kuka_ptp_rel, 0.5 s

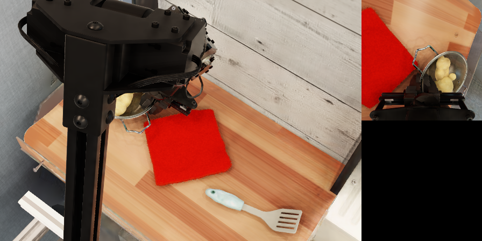R joints 17 29 24 39 42 -25, 282 151 25, -10 38 -92, -20 90 40, 6. Camera -7 -111 618, 42 31 -86, 59 -80 0

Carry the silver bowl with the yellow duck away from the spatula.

PTP_REL {A1 0.15, A2 0.03, A3 -0.09, A4 0.05, A5 -0.05, A6 0.10}
GRIP(0.0)
